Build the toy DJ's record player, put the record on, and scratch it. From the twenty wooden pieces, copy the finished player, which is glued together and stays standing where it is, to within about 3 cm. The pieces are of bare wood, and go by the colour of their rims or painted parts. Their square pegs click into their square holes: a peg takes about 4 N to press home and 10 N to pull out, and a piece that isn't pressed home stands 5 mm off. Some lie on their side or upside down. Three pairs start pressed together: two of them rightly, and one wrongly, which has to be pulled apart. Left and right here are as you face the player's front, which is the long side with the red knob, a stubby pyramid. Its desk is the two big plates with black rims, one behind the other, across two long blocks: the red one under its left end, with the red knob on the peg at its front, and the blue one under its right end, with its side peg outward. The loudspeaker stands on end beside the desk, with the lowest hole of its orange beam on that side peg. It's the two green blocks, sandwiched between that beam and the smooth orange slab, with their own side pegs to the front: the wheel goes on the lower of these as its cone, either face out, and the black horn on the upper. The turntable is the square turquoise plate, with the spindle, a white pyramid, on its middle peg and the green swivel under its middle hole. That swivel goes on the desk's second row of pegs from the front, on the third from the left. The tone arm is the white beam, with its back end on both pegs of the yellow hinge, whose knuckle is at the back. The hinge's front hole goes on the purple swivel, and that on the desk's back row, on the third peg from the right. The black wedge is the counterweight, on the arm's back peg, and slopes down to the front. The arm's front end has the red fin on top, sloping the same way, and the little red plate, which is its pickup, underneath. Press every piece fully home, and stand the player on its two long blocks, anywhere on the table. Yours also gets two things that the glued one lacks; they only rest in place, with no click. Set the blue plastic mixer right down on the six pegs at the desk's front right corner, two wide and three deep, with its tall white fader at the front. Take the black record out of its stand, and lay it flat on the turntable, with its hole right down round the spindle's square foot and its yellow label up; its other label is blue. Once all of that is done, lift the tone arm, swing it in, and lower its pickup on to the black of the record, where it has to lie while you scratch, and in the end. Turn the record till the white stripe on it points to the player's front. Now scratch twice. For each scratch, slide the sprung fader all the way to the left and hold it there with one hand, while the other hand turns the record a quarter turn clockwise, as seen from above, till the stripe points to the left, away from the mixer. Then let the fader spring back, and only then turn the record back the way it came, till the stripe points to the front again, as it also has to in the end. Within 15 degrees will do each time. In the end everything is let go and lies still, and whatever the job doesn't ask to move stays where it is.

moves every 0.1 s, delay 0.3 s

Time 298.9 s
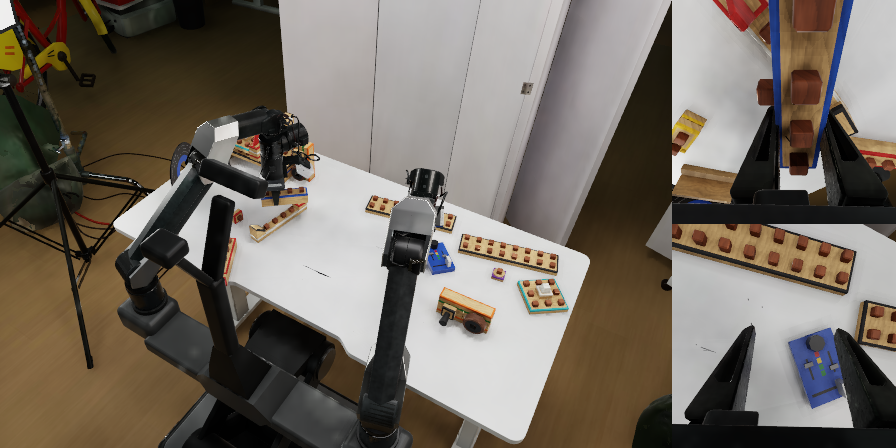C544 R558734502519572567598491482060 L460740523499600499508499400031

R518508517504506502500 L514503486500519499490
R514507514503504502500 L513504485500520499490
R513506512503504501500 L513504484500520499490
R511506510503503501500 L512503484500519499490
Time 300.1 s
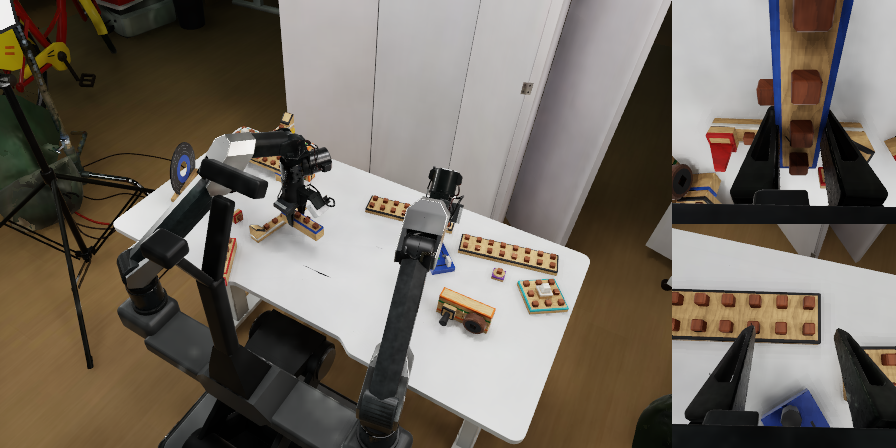C544 R572740515526565572594500465060 L473745507500600499429499430031

R500510501 L510502482500520499490
R499509500 L510502482500520499490
R499507499 L510502482500520499490
R499503500 L509503481500520499490
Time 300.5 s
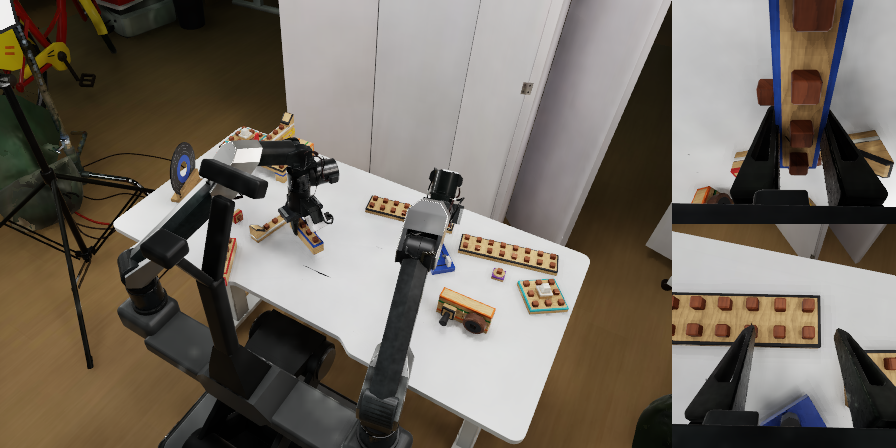C544 R573741516527564572594500465060 L477748501500600499412499452031

R500502500 L509504481499520499490
R500502500 L507504482499518500490
R500502500 L507503484500516500490
R500502500 L507504487500513499490
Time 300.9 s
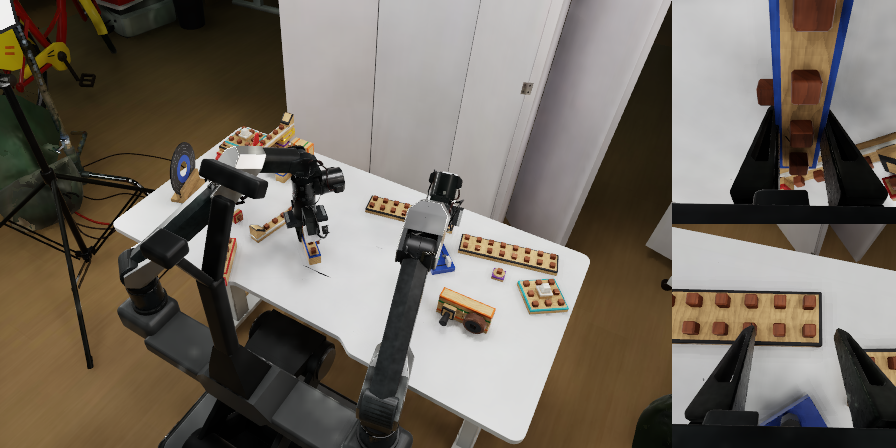C544 R573742515527564572594500465060 L481750495501600499402500479031

R500502500 L506504489500511499490
L503505493500508499490
L502505494500505499490
L501505496
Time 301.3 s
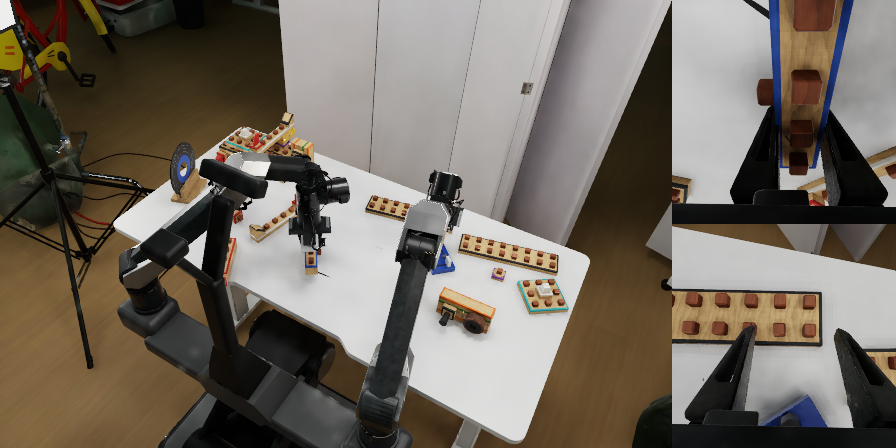C544 R573743515527564572594500465060 L483752490501600499400501498031

L501504497
L501504498
L500504498
L500504498
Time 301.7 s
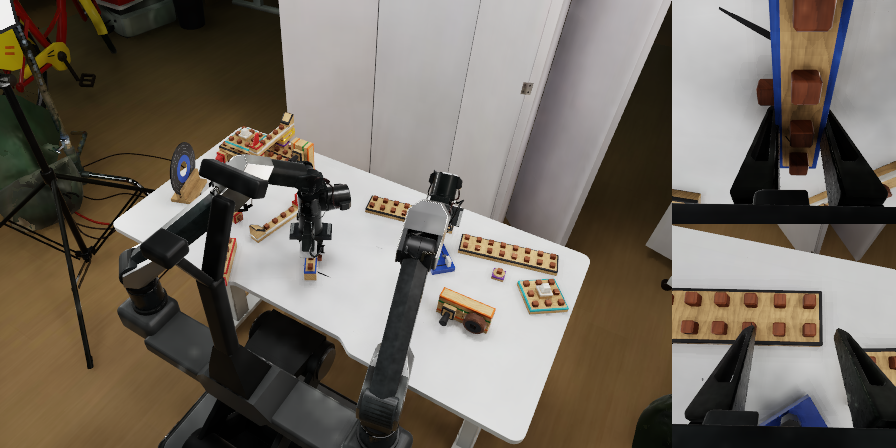C544 R573743515527565572594500465060 L484756489500600499400500502031

L500504498
L500501498
L501499498
L501499498
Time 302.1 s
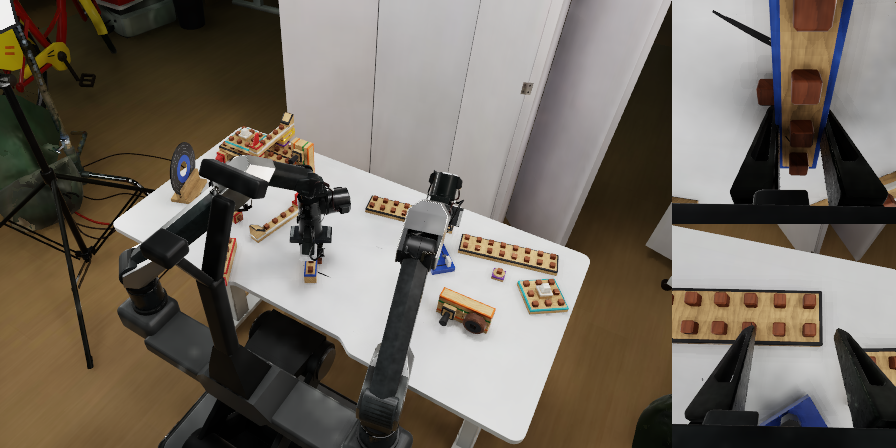C544 R573743515527565572594500465060 L483758489501600499400501502031

L501499498
L501499498
L501499498
L501499498
L501499498
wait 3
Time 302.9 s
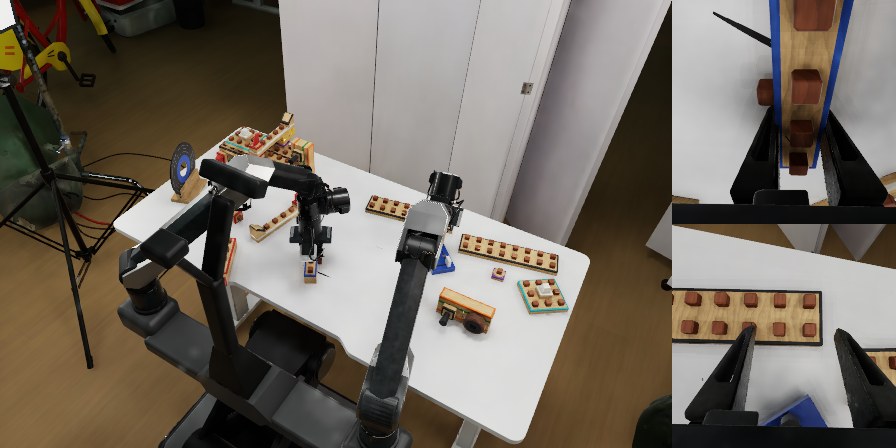C544 R573743515527565572594500465060 L484758488501600499400501503031

R502514505 L500500500500501500524
R504527510501501500500 L500500500500501500524
R505534510 L499500500500500501519
R503523506
R502509505 L500498502
R502502504 L500496502
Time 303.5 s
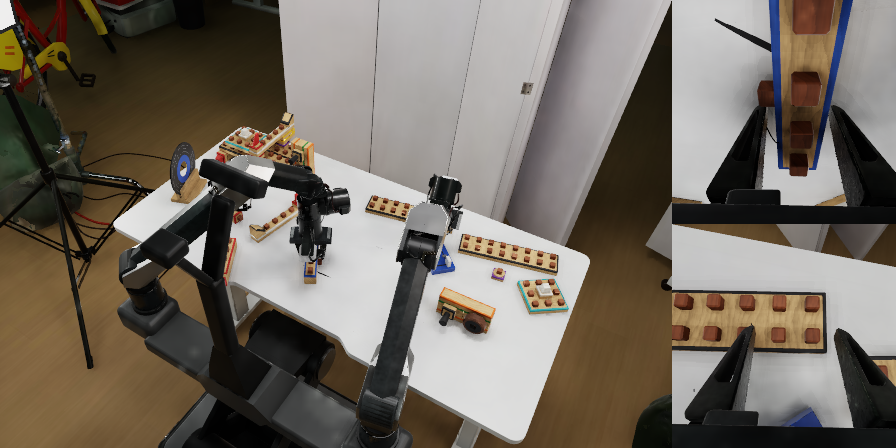C544 R574751518527564572594500465060 L483758488501600498400501504053

R502500503 L500489501
L500485501
L501486502
R501498501 L501489502
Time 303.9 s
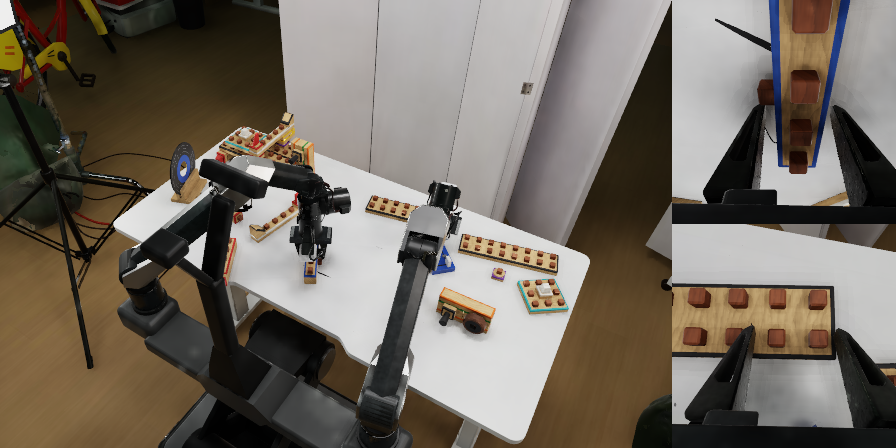C544 R574754519527564572594500465060 L483756488500600498400500504053

R501497501 L500492502500499500500
R500498501 L500492502
L500492501
L500492501
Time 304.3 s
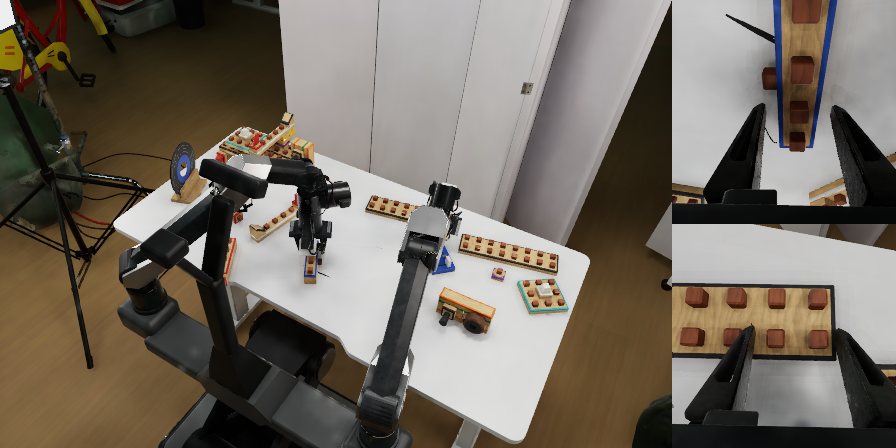C544 R574754519527564572594500465060 L484751488500600498400500504053

L500492501
L500495501
L500497502
hold
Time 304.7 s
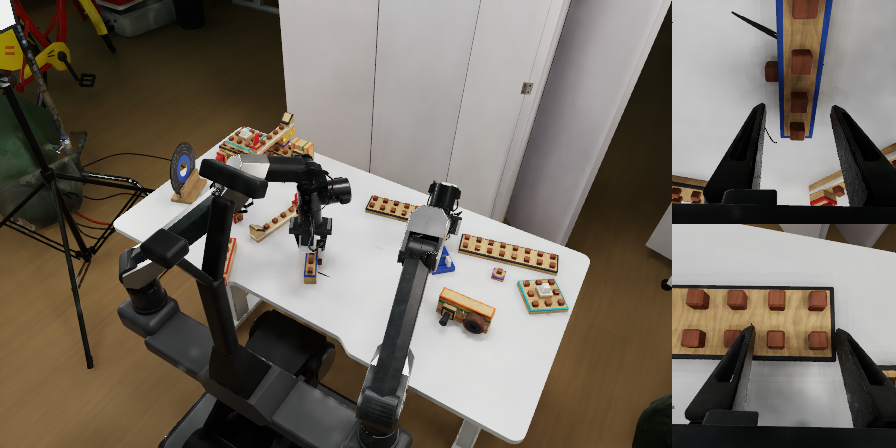C544 R574754519527564572594501465060 L484748488500600498400500504053

hold
hold
R500500500500500500460
R500500500500500500460
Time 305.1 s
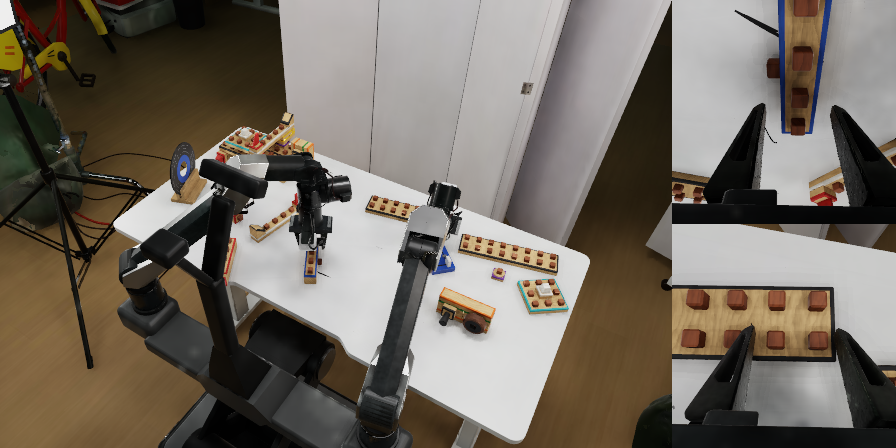C544 R574754519527564572594501465060 L484748488501600498400501504053

R500500500500500500460
R500500500500500500460
R500500500500500500460
R500500500500500500460
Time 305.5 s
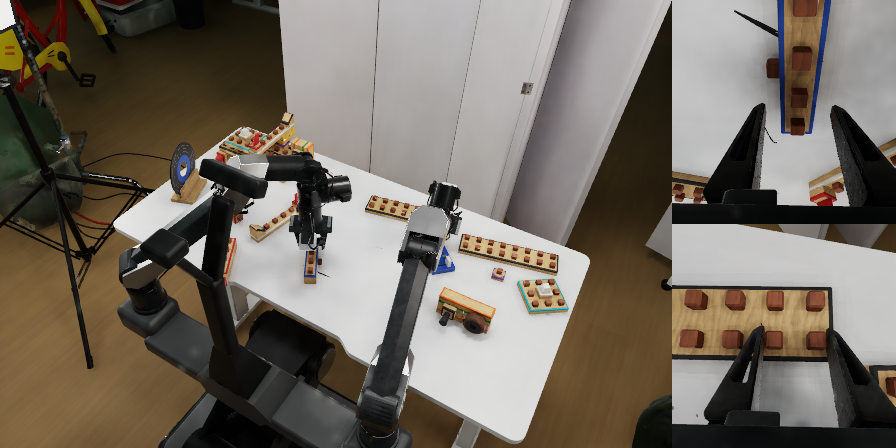C544 R575754519527564572593500464045 L484748488500600498400501504053

hold
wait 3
R500490500 L493494501500494500519
R499481500 L487487502501488500519
R488478497500499500490 L479479503501483501510
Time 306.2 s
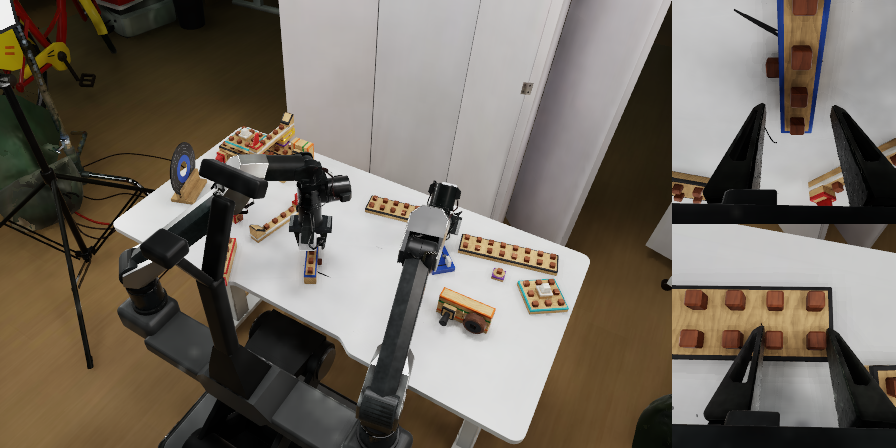C544 R575754519527564572593500464045 L484748488500600498400500504053

R477472496 L477474503501481500500
R467474494502497500490 L474475503501481501500
R462480492501496500490 L473477502501481501500
R464485489500497500490 L472479501501481501500
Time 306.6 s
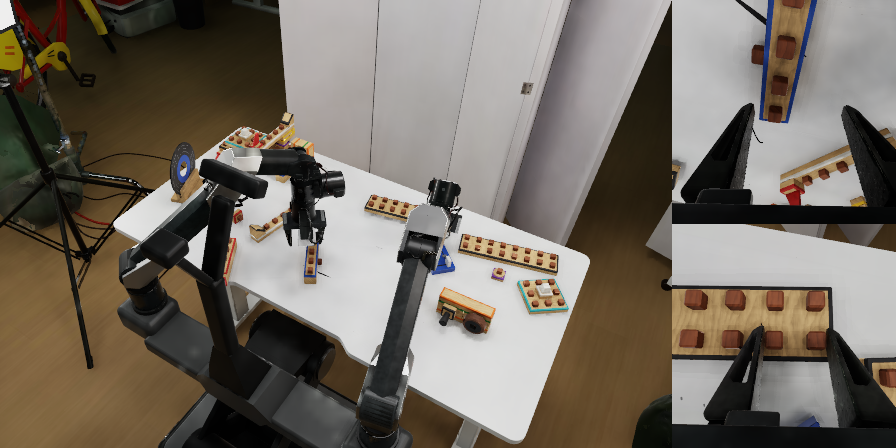C544 R572749518527566570593500464045 L477742489499600498402499480071

R464485488500497500490 L471479501501481501500
R464485487501497500490 L471480500502481501500
R464486486501497500490 L471482500502481501500
R464488486501497500490 L472484499501481502500
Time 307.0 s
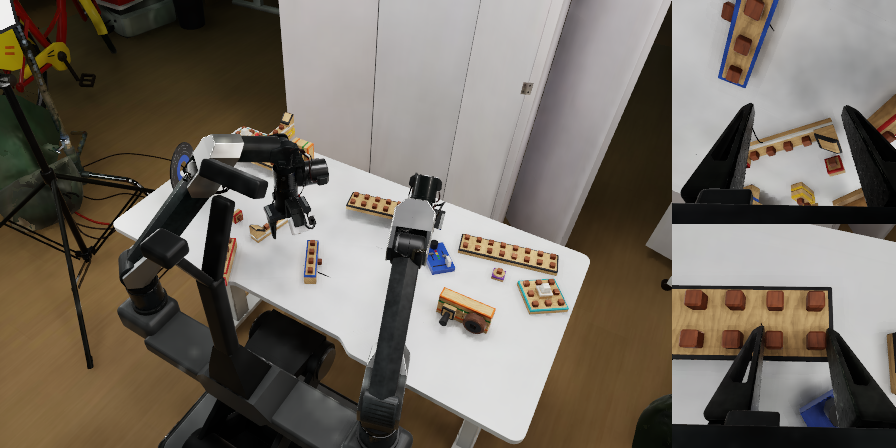C544 R558745514524567571595500468045 L467734489498600498412497453071

R464488486501496500490 L472485500501481502500
R464489486501496500490 L474487500502481501500
R464489486501497500490 L476488500502481501500
R464489485501497500490 L481489501502481501500
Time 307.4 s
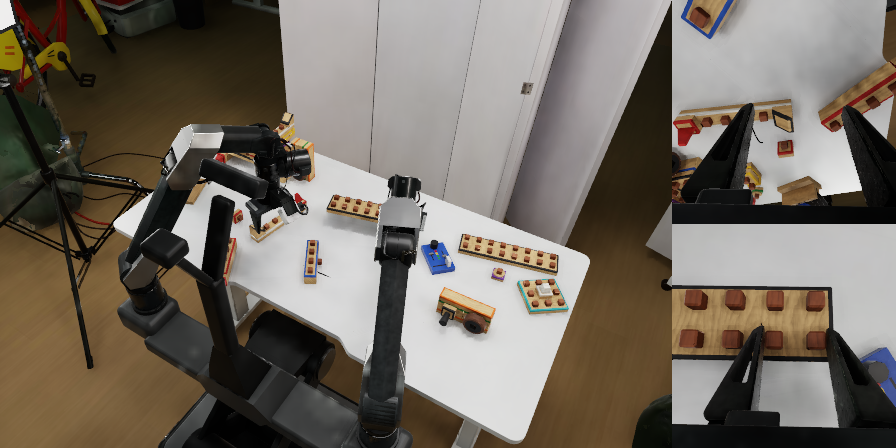C544 R544742508521567571596500472045 L456728489496600499429496430071

R464490484501496500490 L484491503502481502500
R465490484502496500490 L487492503502481502500
R464490484502496500490 L488492504502481501500
R464491483501496500490 L488492504502481501500
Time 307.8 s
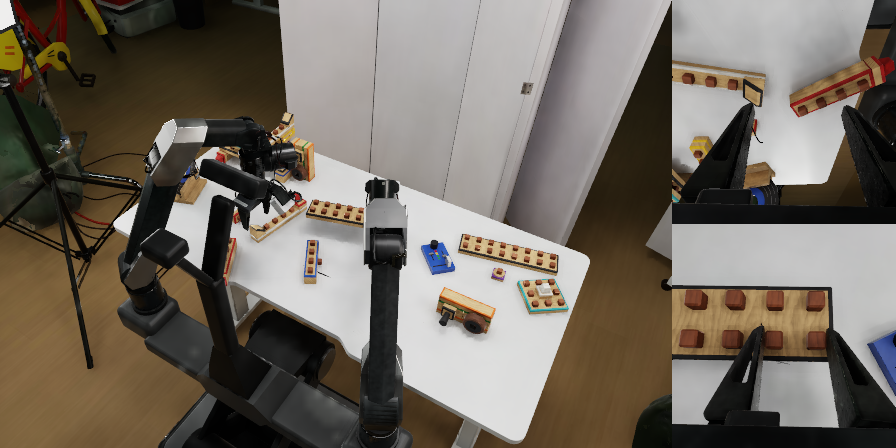C544 R531739502518567572597500475045 L449724489494600500452497412071

R465491483501496500490 L488492504502481501500
R466492482501496500490 L488492503502481501500
R466493480501495500490 L488492503502481501500
R466494480501495500490 L488492503502482501500
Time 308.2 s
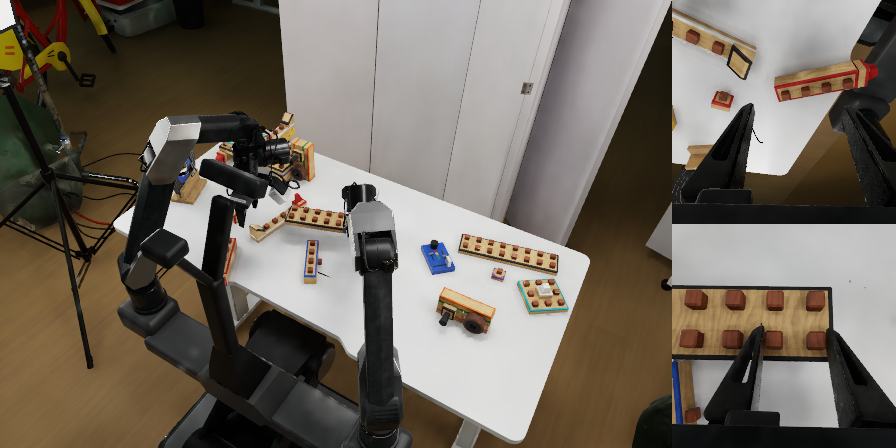C544 R518737496515567573598500479045 L444721490491600499480497402071

R466494480502496500490 L488494503502483501500
R466495480502495500490 L489497501502488502500
R465496480502495501490 L490499500501492503500
R467497482502496501490 L492502498500495503500
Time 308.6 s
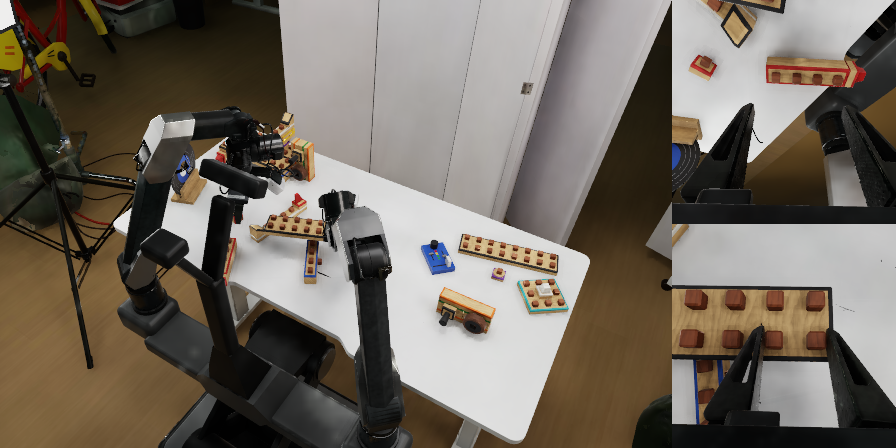C544 R505736488512567573599500484045 L440719492490599499507499400071

R468498483501495500490 L493504498500498502500
R471499486501495500490 L493505498499499502500
R474501488501496500490 L494504498499500502500
R479502491502497500490 L495505498
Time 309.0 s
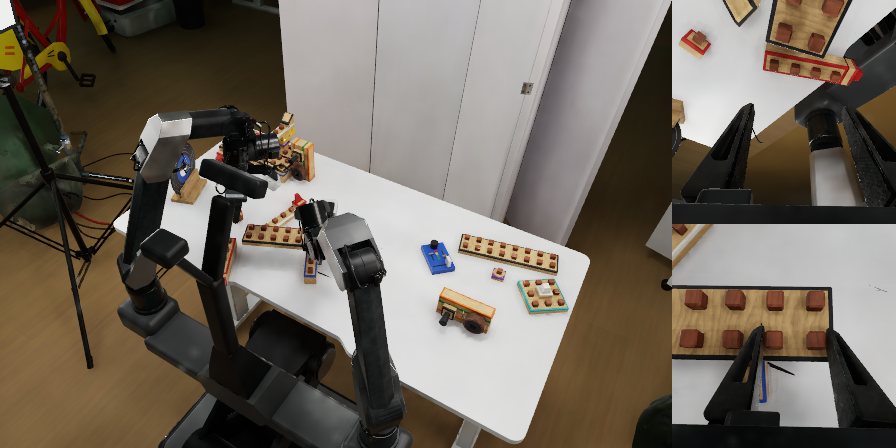C544 R493736481508566574599500490045 L437720491486599498515500401071

R481502493502497501490 L495505497500500502500
R485503494 L496502498
R488504494
R490504495501499500490
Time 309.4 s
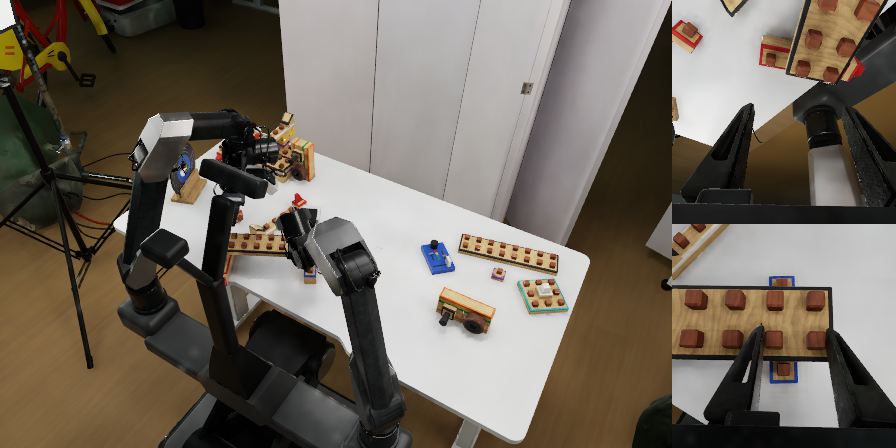C544 R484737477504565576600500494045 L435722490484599496516499401071

R491505495
R494505496500499500490
R495505496
R498506497
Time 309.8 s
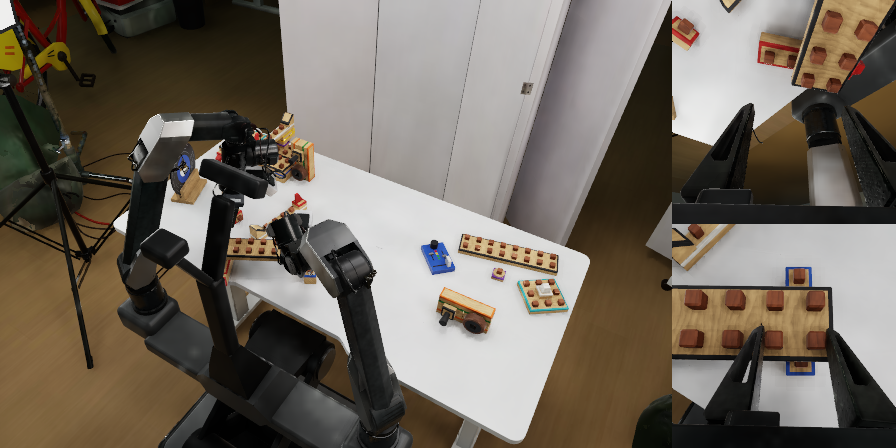C544 R481739475504565576600500495045 L435722490483599496516499401071

R498506497
R499507497
R499507497
R499504498
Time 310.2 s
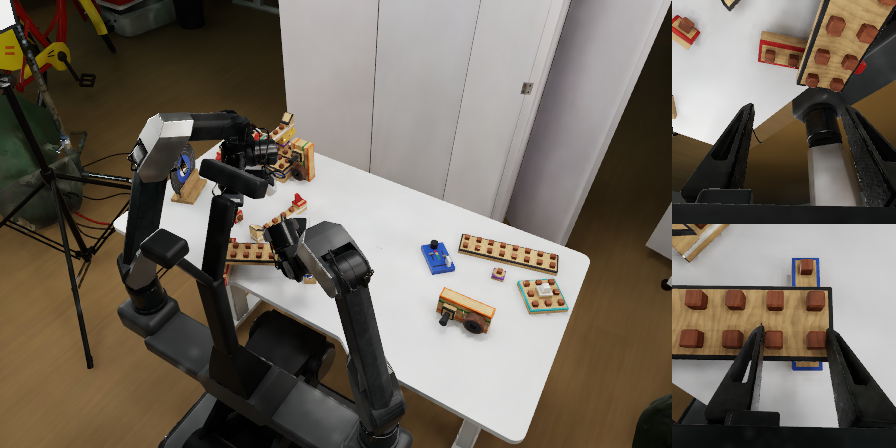C544 R480741474503565576600500496045 L434722490483599496516499401071

hold
hold
hold
R499501497501499500490
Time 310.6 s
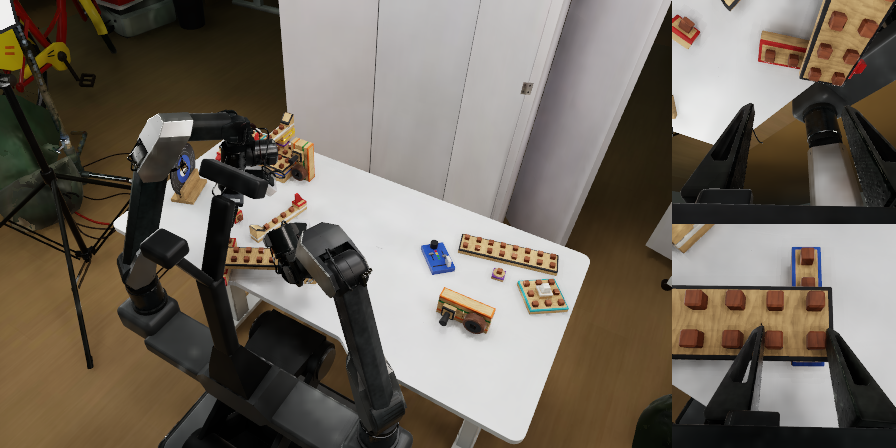C544 R480743473503565576600500496045 L434722490483599497516499401071

R499503495502498500490
R500503496
R500501496
R500501496
R499501496
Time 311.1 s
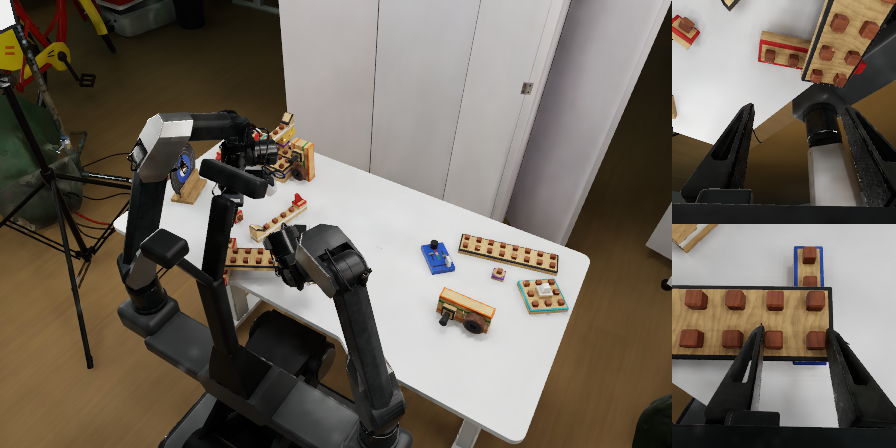C544 R479743473502563577600501496045 L434722490483599497516499401071

R499501496
R499501496
R499501495
R501503497
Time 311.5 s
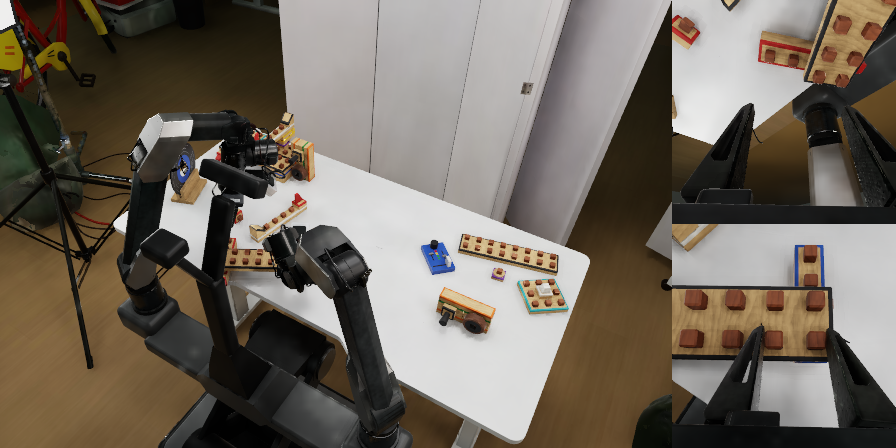C544 R479743472502563577600500497045 L434722490483599497516499401071

R502504500498500500490
R503504500
R502503500
R502502500
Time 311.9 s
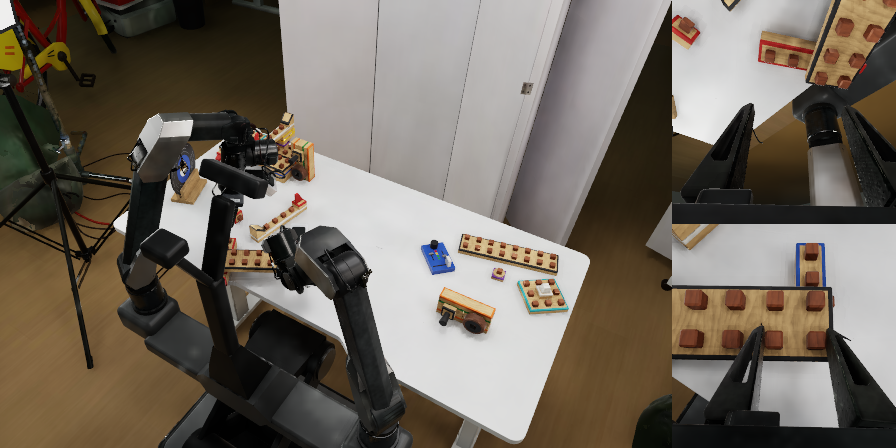C544 R479743471502563578600501497045 L434722490483599497516499401071

R502502500
R501502500
R502502500
R502501500
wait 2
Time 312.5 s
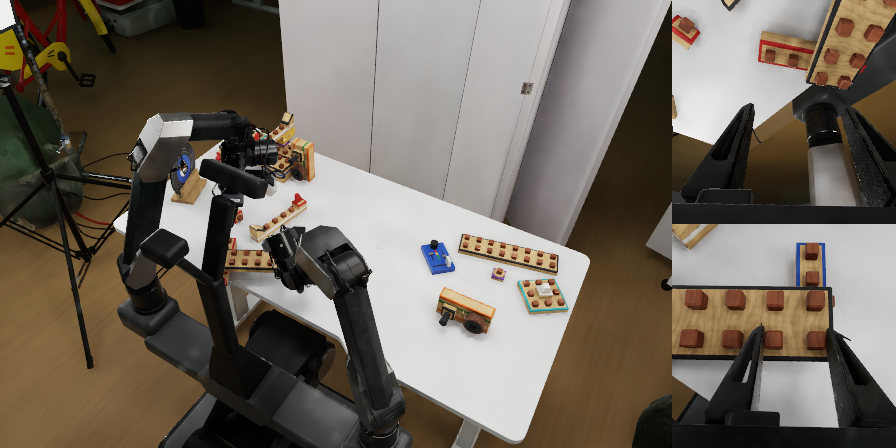C544 R479743471502563577600501497045 L434722490483599497516499401071

hold
hold
R500499500
R500498501
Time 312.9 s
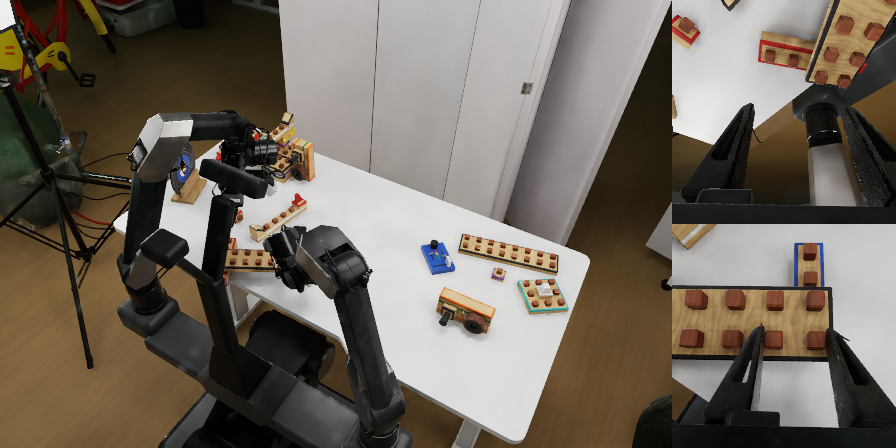C544 R479743471502564577600501497045 L434722490483599497516499401071

R500498502
R500498502
R500498503
R500498503
R500498503
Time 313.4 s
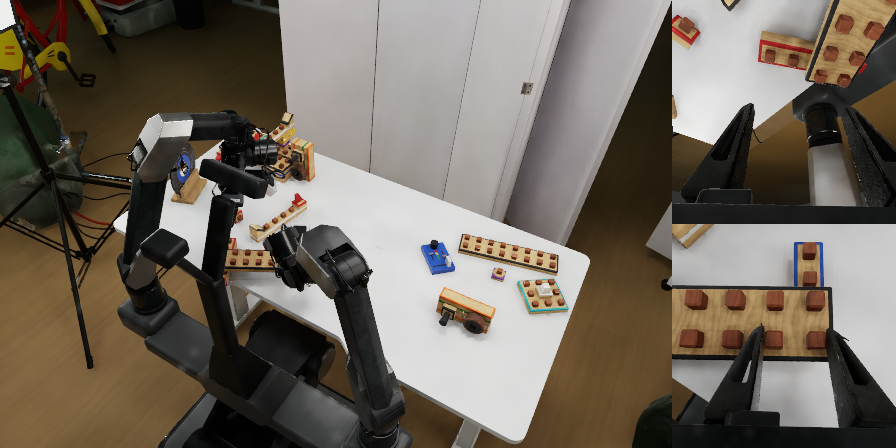C544 R480743472502564576600501497045 L434722490483599497516499401071

R500498503
R500499501
R500501498
R500501498
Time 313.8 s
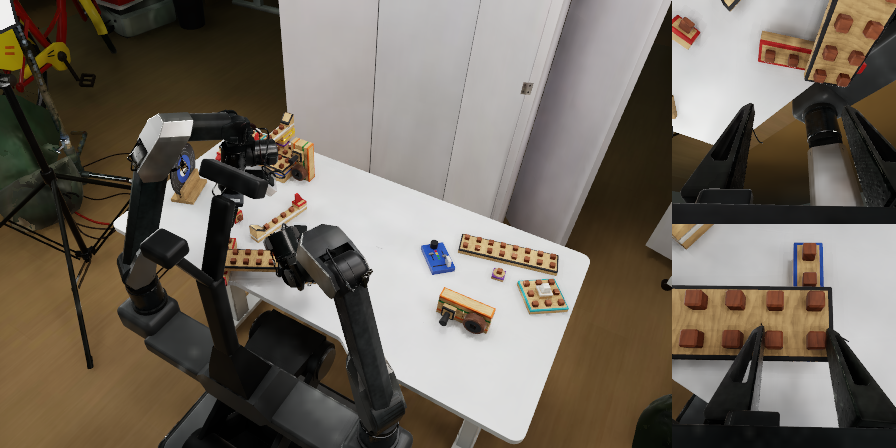C544 R480744472502565576600501497045 L434722490483599497516499401071

hold
hold
hold
R499498500
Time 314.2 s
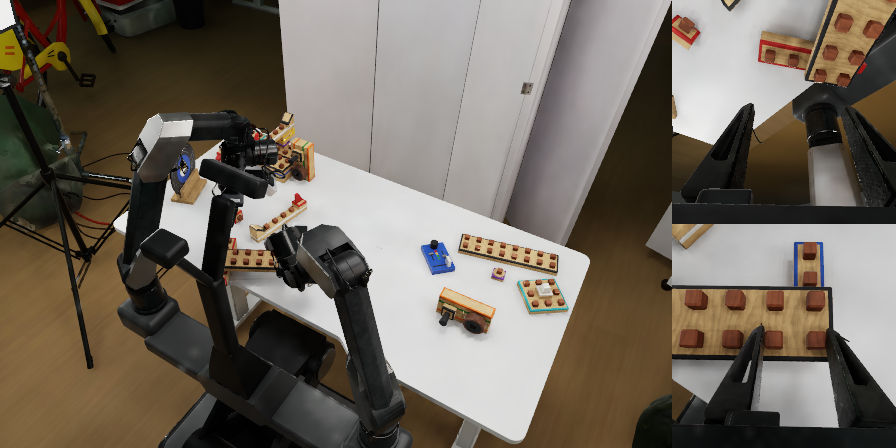C544 R480744472502564577600501497045 L434722490483599497516499401071

R500497501
R499497502
R499498502
R499500502
R499501501
R500502501
R500502501501500501490
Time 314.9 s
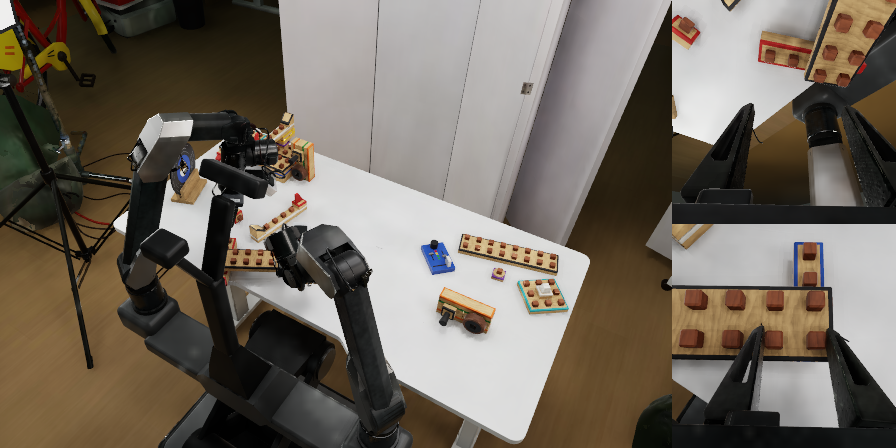C544 R480744472502565576600501497045 L434722490483599497516499401071

R500504500500500501490
R500505499
R501504499
R501503499
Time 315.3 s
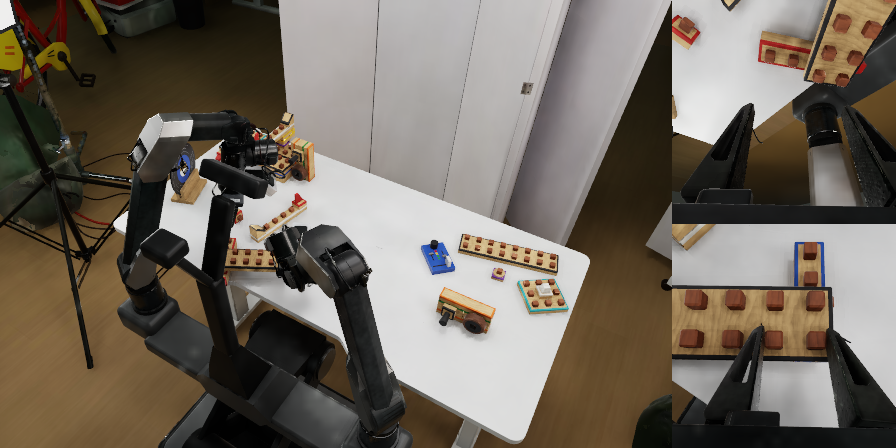C544 R479744472501564577600502497045 L434722490483599497516499401071

R501502500
R501502500
R501502500
R501502500
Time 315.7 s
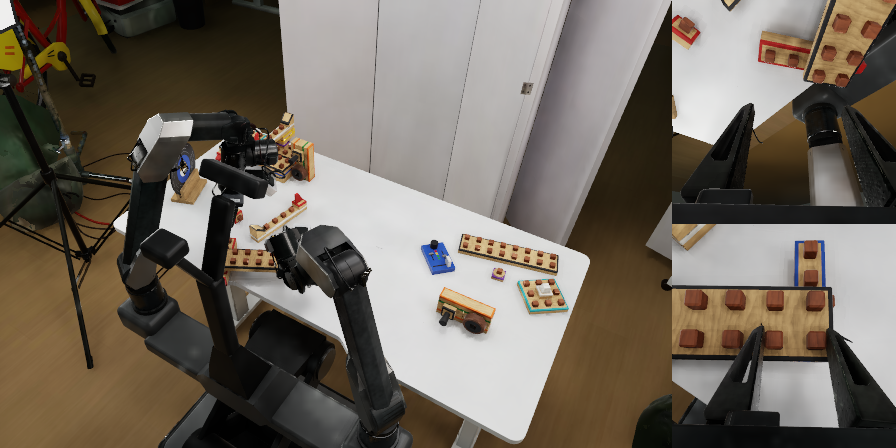C544 R479745472501564577600503497045 L434722490483599497516499401071

R500502500
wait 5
R500501499499500500517 L499504492499503503500
R500501499499500500517 L497508484499506506500
R500499499499500500514 L496510480499507507500
R499493500 L495510480499507507500
R498488497 L495509483500507507500
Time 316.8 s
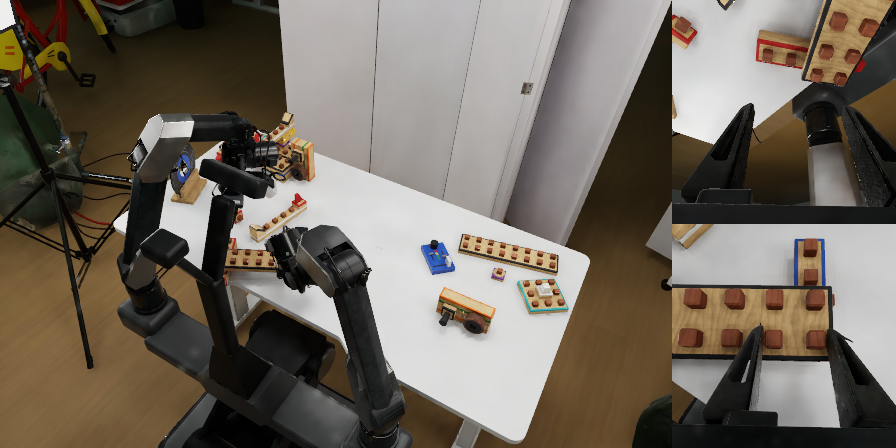C544 R480746472502565576600501496059 L434723487480598497513499401071

R498482494 L495507485500506507500
R501474489502500501500 L496507488500505505500
R503465486504500503500 L496507490500504504500
R506469486504501503500 L496506492500503504500
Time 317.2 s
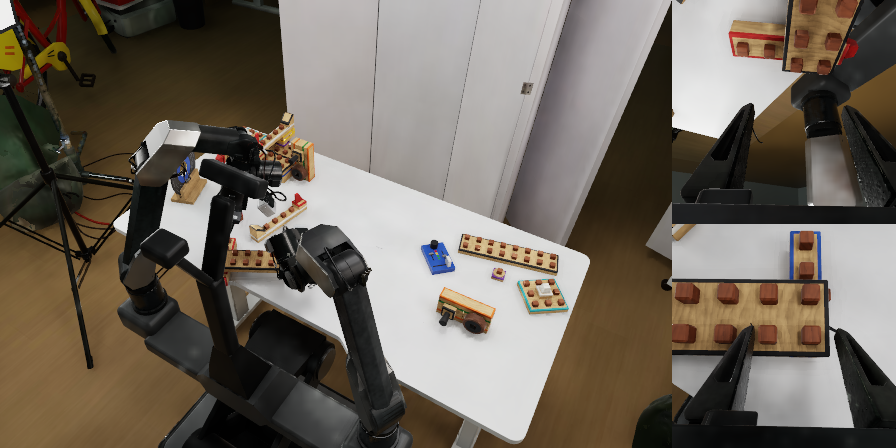C544 R481745470503567574600499496061 L432726481471596499504500400071

R509478486503501502500 L497505494500503503500
R510487487 L498506496500502502500
R510490488 L498507497500501502500
R509491490501502502500 L498507498
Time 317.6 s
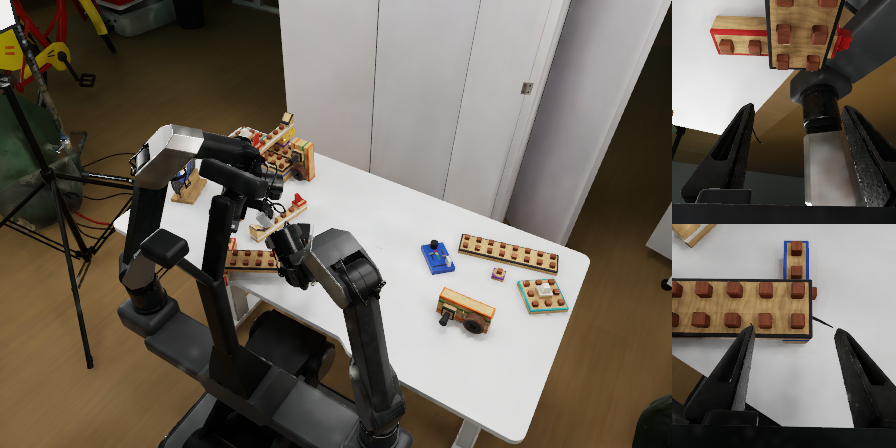C544 R483736465502565576600501496061 L430728477467594500499500400071

R508492492 L498508499
R507494493 L498508499
R507495494 L498508500
R505497495 L499505500
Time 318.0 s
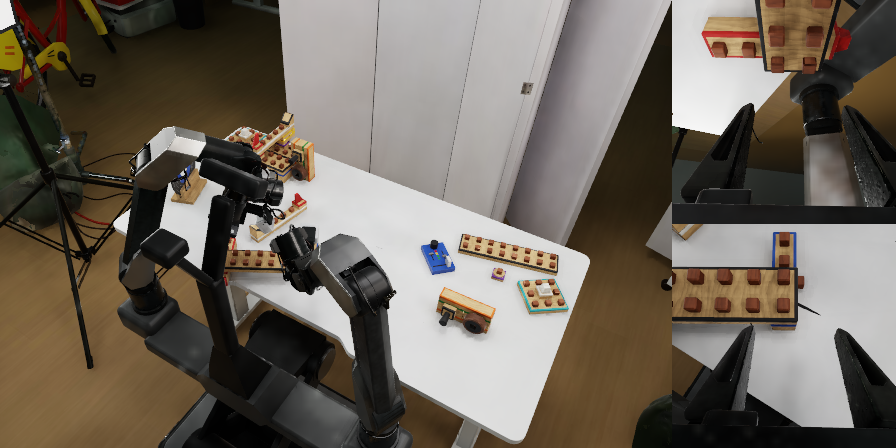C544 R486735461503565576600500496061 L430730476466594501498500400071

R503499497 L499502500
R502501498
R501501499
R501502500
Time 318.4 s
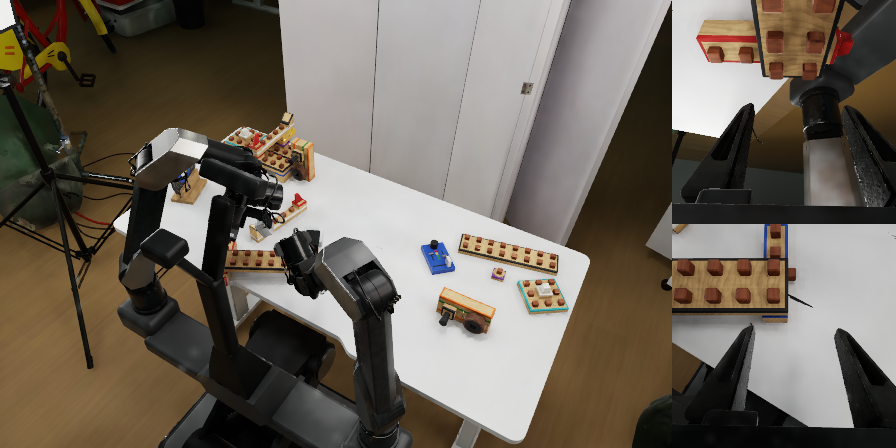C544 R488736459503566575600500495061 L429732476465594501498500400071

R500503501
hold
hold
R500496501
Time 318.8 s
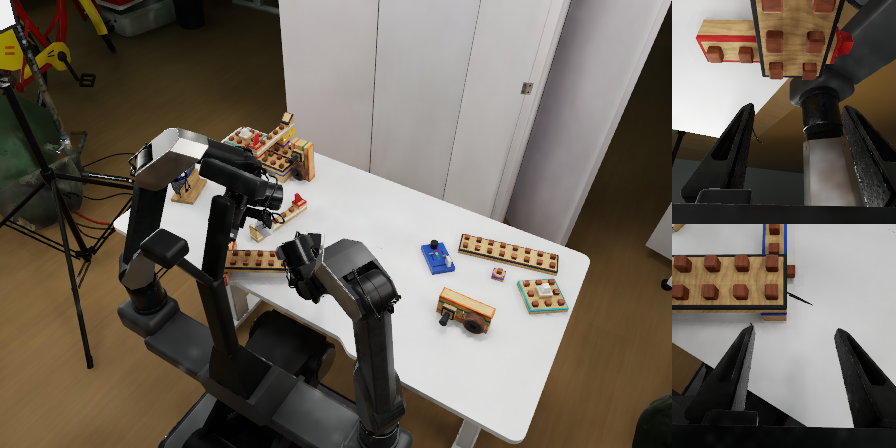C544 R488737458503565576600501495061 L429732476465594501498500400071

R500496501
R500496500
R500498500
hold
L498510501500501501500
L496518502
L494519502500501501500
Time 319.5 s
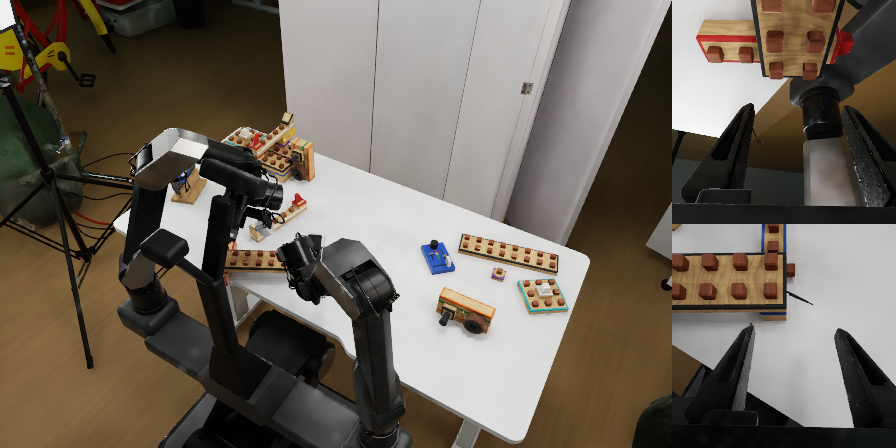C544 R488738458503565576600501495061 L429732476465594501498500400071

L496511501
L497509501
L498510501
L497510501
